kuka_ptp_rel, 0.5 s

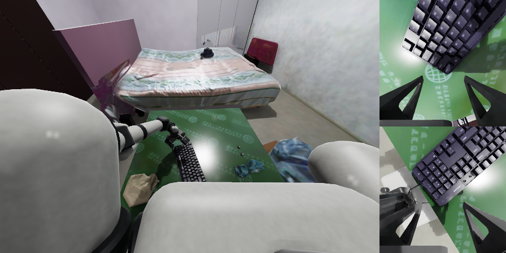R joints 9 70 -68 -140 2 45 6, 169 -61 57, 16 38 -91, 92 -40 0, 88. L joints -39 24 -53 -58 -41 -14 -62, 536 161 55, -3 -3 -100, -81 59 0, 88. Torso joints 398. Base. Camera 63 57 695, 71 1 -71, 1 -100 -1

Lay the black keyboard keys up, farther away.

SET_base({forward 0.7, left -12.5, turn_left 2.89})
